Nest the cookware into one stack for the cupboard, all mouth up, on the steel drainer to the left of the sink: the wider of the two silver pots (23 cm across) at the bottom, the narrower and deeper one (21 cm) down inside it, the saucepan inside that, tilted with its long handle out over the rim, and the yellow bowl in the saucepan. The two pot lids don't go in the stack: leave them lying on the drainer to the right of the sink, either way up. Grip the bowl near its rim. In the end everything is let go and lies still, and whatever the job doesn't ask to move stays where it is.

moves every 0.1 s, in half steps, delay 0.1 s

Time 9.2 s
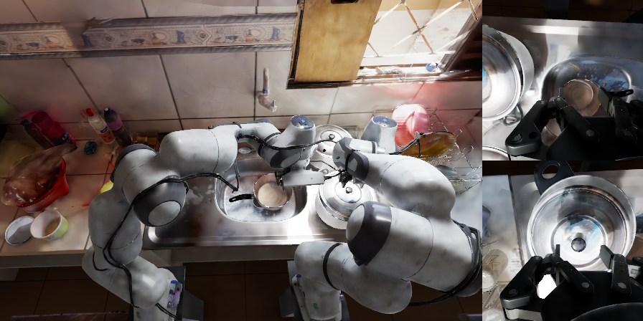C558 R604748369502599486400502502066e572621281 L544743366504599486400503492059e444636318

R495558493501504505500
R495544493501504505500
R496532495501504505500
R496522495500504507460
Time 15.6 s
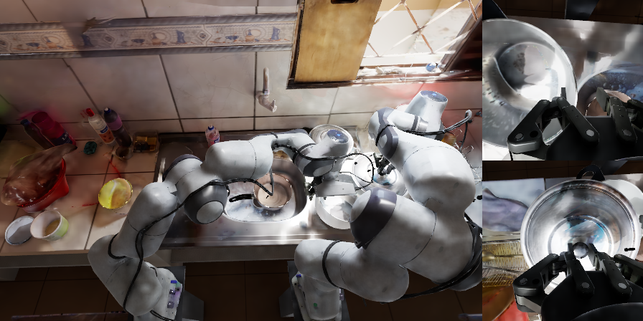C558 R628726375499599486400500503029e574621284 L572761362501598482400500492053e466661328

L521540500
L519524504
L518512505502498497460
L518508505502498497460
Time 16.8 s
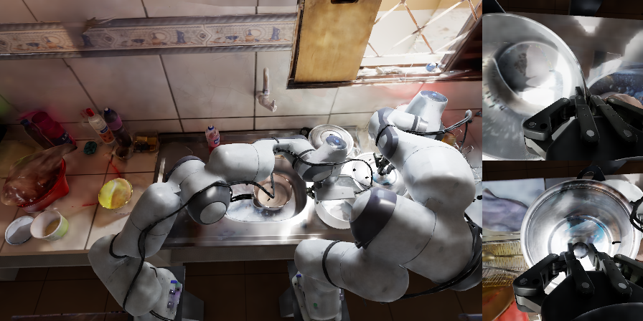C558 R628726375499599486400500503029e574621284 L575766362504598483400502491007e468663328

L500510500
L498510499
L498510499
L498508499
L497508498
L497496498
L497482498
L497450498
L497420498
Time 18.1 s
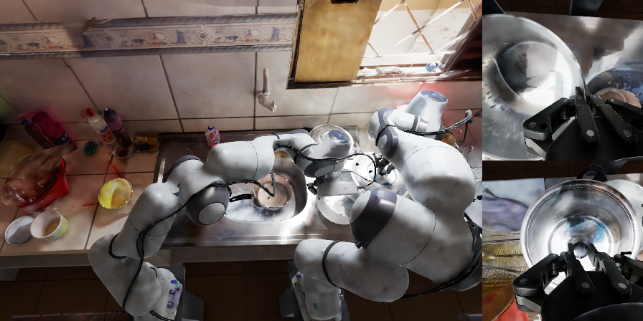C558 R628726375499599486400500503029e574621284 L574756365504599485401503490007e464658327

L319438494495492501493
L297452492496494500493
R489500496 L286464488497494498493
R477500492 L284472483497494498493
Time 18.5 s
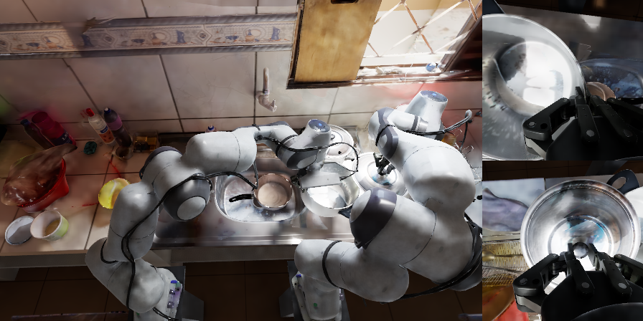C558 R628726375499599486400500503029e574621284 L551751369503599483401501486007e452645324

R445506480 L286474479499494497493
R413512467 L291476479499494497493
R384540452 L294476481502494497493
R370564444 L295478484502494497493
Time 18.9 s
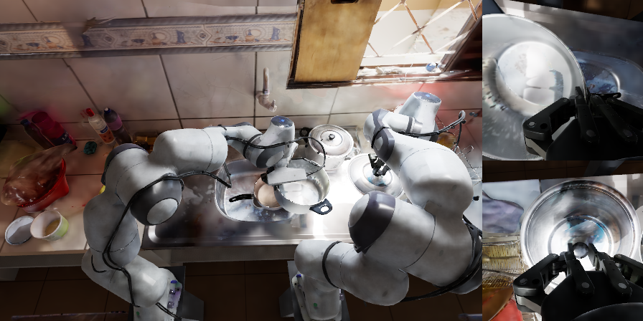C558 R620728373499599485400500504029e573621281 L523751371503598482402500483007e438632315

R388604450 L295478489502492497493
R410632456 L296480490502492497493
R444654468 L301480490502492497493
R471664479 L304480489503492495493
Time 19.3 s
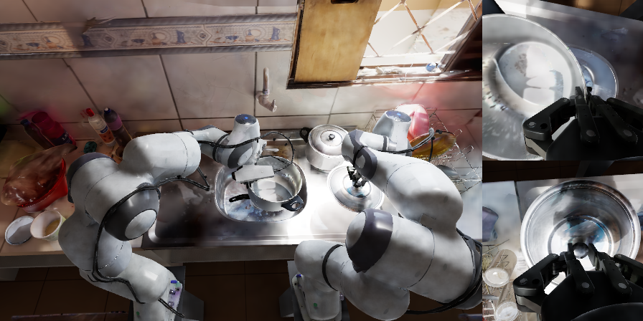C558 R605744367499599487400499504029e571621279 L495750373503598482402499479007e429625304

R489662487 L306482488503492495493
R500658493494500499490 L309482488503490495493
R500634496493498500490 L312484490503490495493
R498612499493498500490 L316484487504490493493
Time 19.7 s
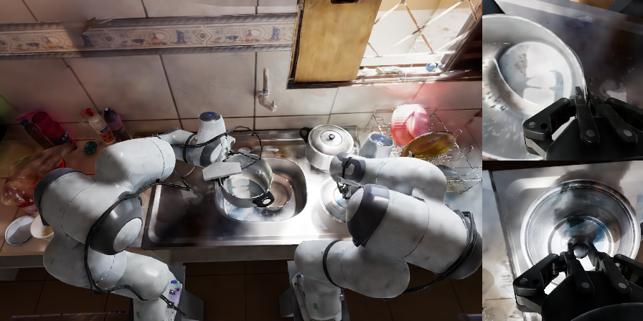C558 R604766366499599488400500506029e573621292 L466750376504598482403499475007e422622296

R498586499495496501490 L318484488504492493493
R500564500497494501490 L319484486503492495493
R502548501497494501490 L319486486505492496493
R501538503497492501490 L319486486504494498493
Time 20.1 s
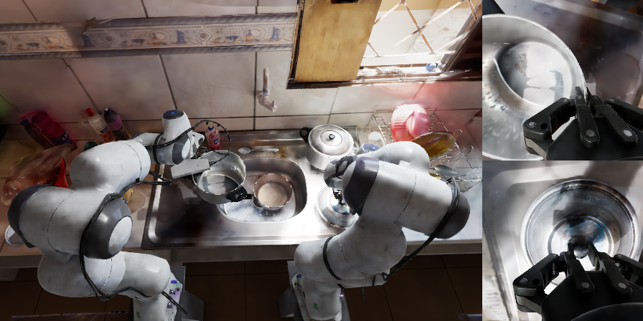C558 R604777365499599487400500507029e575623305 L439750378506598482404501471007e417621291

R501526503497492501490 L321492487503494499493
R500518504497492501490 L323496487503494499493
R499512502499494502526 L349512485
R497510501499494502526 L377528485502496497493
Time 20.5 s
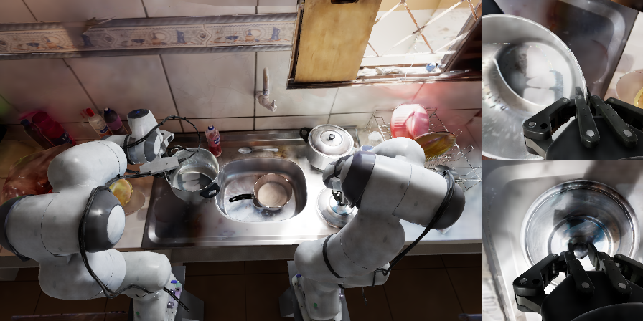C558 R604779366500599487400500507029e575623309 L414750380506598483406501467007e414621290

R498510499497492501526 L427552486
R497510498497492501518 L464572486
R498510499497494501506 L490572485
R501508498 L497564485
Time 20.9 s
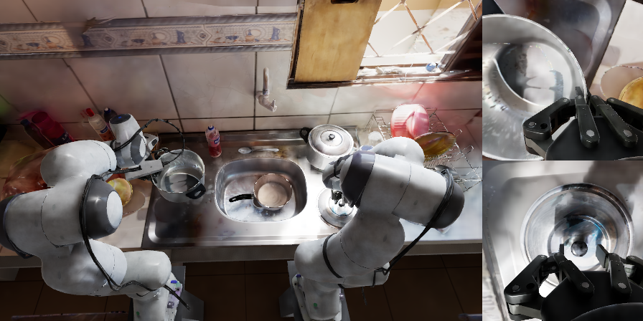C558 R604780366499599486400500504054e575624310 L402758380507599484406501465007e412622295

R502494501 L500548484
R502478504 L502536485
R500446507 L502518485
R499418506 L503506483
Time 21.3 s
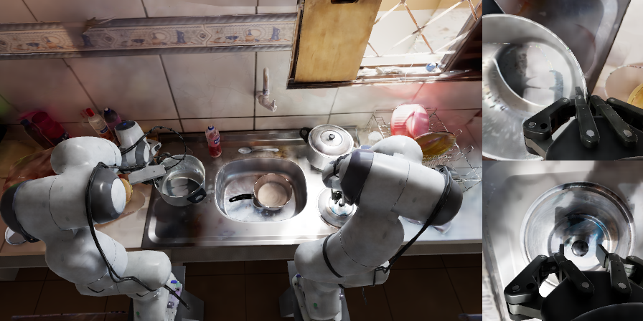C558 R604780367499599486400500503054e575623309 L402765380507598484406501466007e411623301

R496394528502496501500 L504504481501500498533
R494380547507494500500 L504504481499500497533
R489382584508492498500 L504504481499500497533
R486390609509488496500 L504502481501500498520
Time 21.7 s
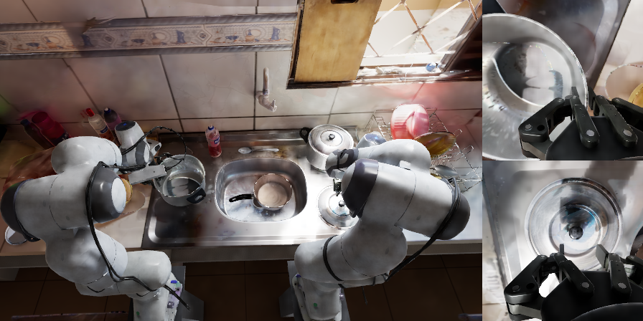C558 R604766375498599488400498501054e574622303 L402765380507598484406501466033e411623302

R483404631507488495506 L503486486502500497507
R480416643506490497506 L500470491
R481426650505492499507 L499430502
R485436655503492499500 L496396507
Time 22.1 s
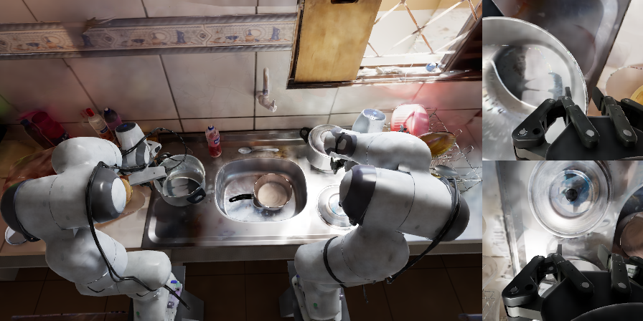C558 R600752396500600495400499495061e572622304 L402765379507598484406501466040e411623300

R489440657503490499500 L520380518501492498505
R492442659503490499500 L543378529500486500505
R495446647503492499500 L573388537497480501511
R496450631500492500500 L597400544497476501507
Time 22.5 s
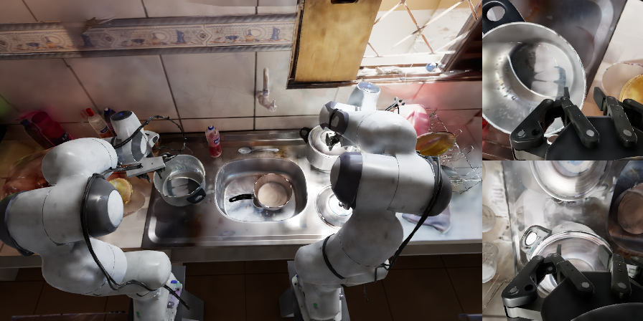C558 R597742420500600500401500489062e571625315 L405750384506599485407500462045e412621294

R500462597 L589422537497478498508
R502470568498496499500 L572440527497482498500
R507480536 L541460512495488497500
R508486514 L520474502495492497500
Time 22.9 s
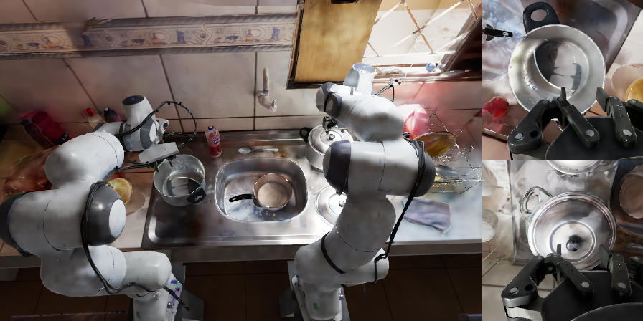C558 R596739433500600501401500485062e570628324 L416741390506599486410499456053e414621292

R507488500 L511484497496494495500
R507488495 L509486496496494495500
R507490495 L509486496496494495500
R507492495 L509488496496494495500
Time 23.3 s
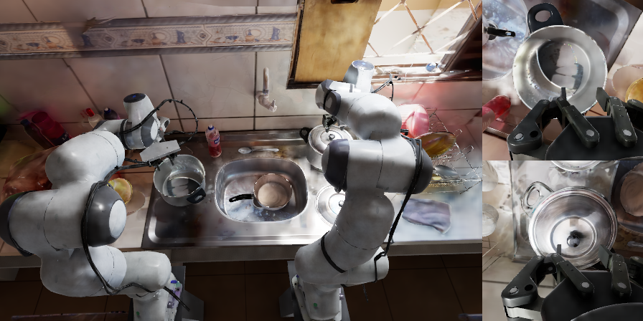C558 R596738434500600500401500485062e570629325 L417740390507599486411500455053e414621292

R507496495 L506488497498496496500
R503498495 L503490499
R500498496 L501494498
R498498496
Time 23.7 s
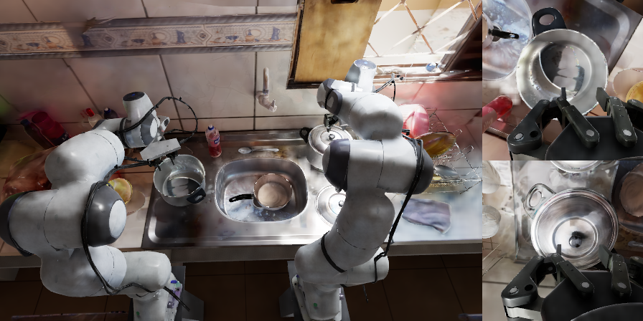C558 R597737434500600499401500486062e570629325 L418739390508598485411500454053e414621292

R498498496
R499498497
R499498497
R500498496
R500498496
hold
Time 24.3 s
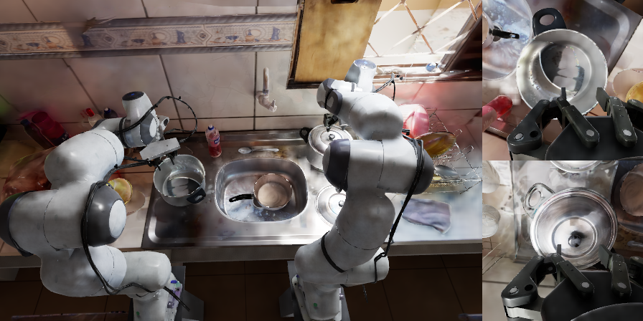C558 R596737434500600500401500486062e570629325 L418739390509598484412500453053e414621292

hold
hold
R502502497
R502502497
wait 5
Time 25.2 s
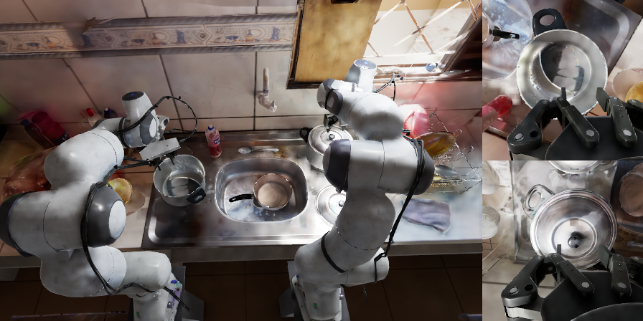C558 R596737433500600499401500486062e570629325 L418739389509598485412500453053e414621292

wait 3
R501516503
R502530504
R501550505500502500500
R502566508
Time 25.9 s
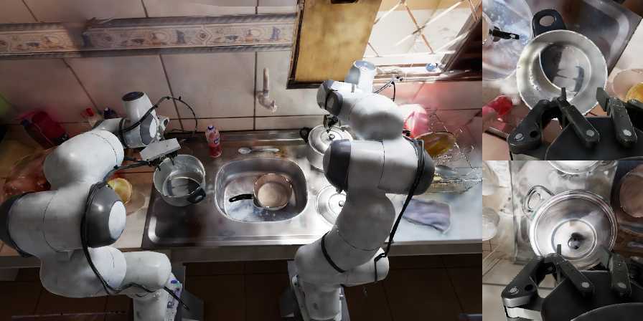C558 R596739432500600499401500486062e570629325 L418739389509598485412500453053e414621291

R503572511 L514500499500498500500
R502570513 L527500497500494500500
R501562514 L564502488498488499500
R500554516 L597502479496482500500
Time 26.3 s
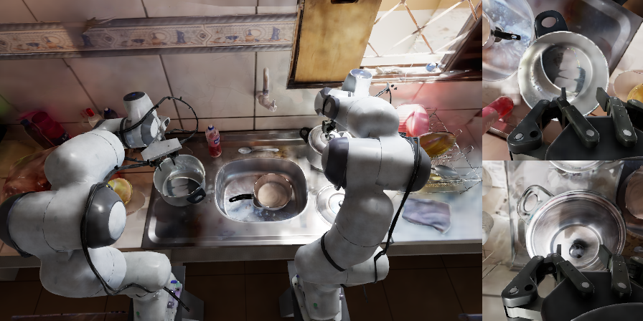C558 R597748432501600499401501486062e570631328 L421739389510598484413501451053e415621291

R500536516 L636504472496478500500
R498524515 L658504466496474500500
R498514515502502504460 L669504463494472499500
R497510514502502504460 L670506464497470498500
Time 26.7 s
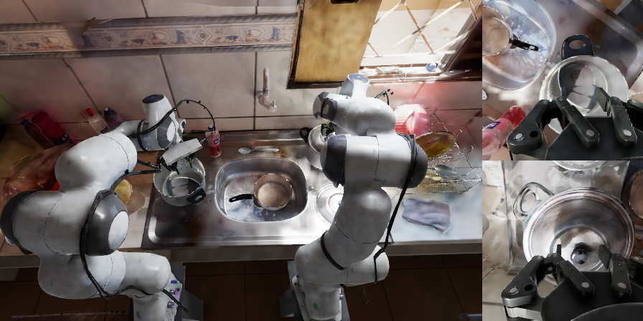C558 R597751432502600498401501486060e570632330 L444739383513597482419500441053e417621290

R497510514502502504460 L668508467497470498500
R497510514502502504460 L666510471498470496500
R498510512502502504470 L666510471498468496500
R496510511502500504472 L669514474496468495500
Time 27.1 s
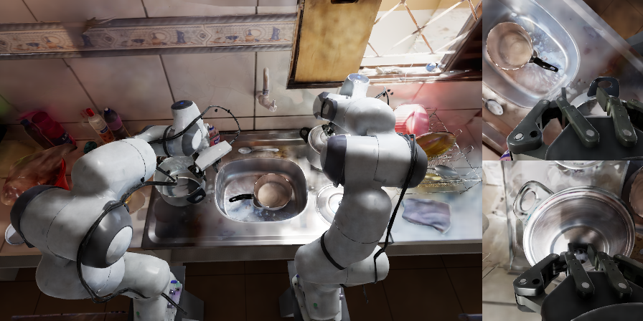C558 R597751433501600499401501487028e570632330 L470739377518597482429500430053e420621289

R497510510501500503472 L674518482496468495500
R499510506499498502472 L680520492494470494500
R499510506 L686520505493470492500
R499510506 L692522515492468491500
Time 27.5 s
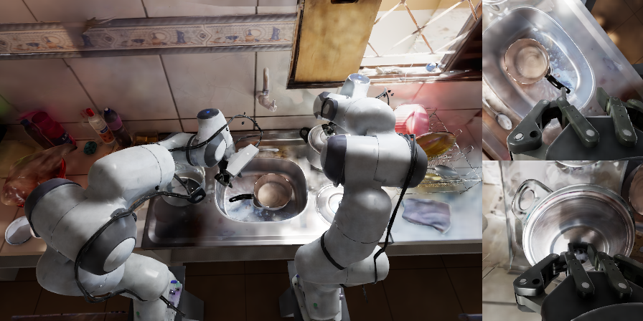C558 R597751433500600500401500488028e570632330 L495739371522596485441501420053e424622292

R499498506 L695524529493468489500
R499486506 L699524538491468488500
R499456506 L700524550492470486500
R500426504 L697526562492472486500
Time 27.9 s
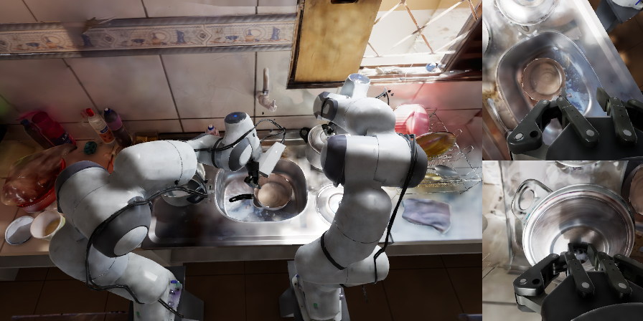C558 R597751433500600500401500488028e570632330 L522740372530595487455502411053e431626303

R526392503 L691528577494472487500
R551368499 L690528588495472488500
R596366493 L686530602498472487500
R629376488 L682532613499474486500
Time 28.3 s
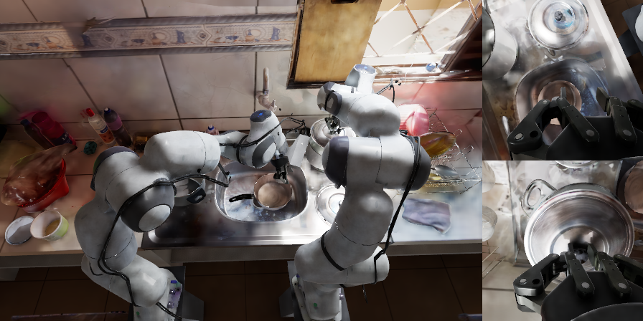C558 R601738435499600500401499488028e572631328 L548741380537592491468503405053e441634316

R651400485 L673532624499474486500
R657418488 L667534635501474487500
R640434493 L648534633501478487500
R625446500 L629532624501480489500
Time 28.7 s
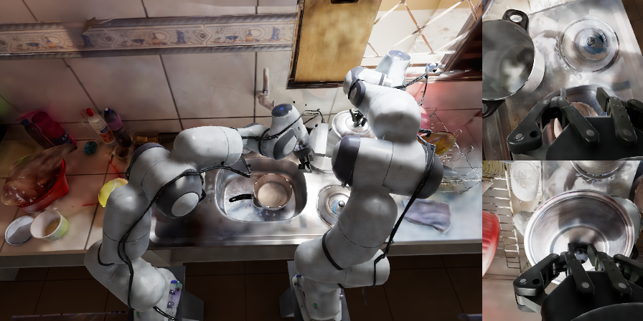C558 R624725432500600501401500488028e576630326 L571742395545589496480506402053e453648327

R588462507 L600532603500484491500
R561470510 L577528588500488496500
R533478510 L548524564499492497500
R515480506 L527520545
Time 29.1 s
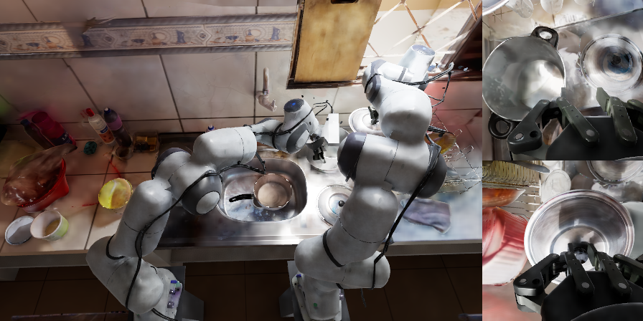C558 R636723433500600500401500488028e580632329 L584744405549587499486507401053e461660333

R507480504 L512518532
R504478500 L504518525
R505478499 L501518522
R504478498 L500520521
